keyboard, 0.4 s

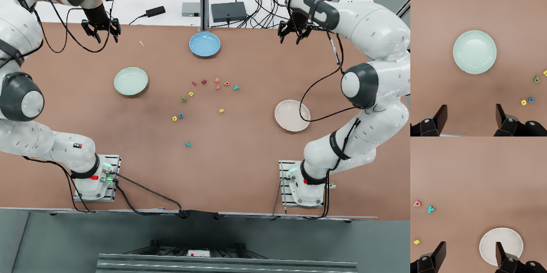R 403 855 830, -2 99 -10, 100 1 -8, 71. L -412 791 769, -1 100 -5, 100 1 7, 70. Camera 1198, 1 93 38, 100 -1 0

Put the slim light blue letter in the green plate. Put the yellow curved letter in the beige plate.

R> a108 f55 s15 i1 e7 x1 L> d76 f68 s70 q11
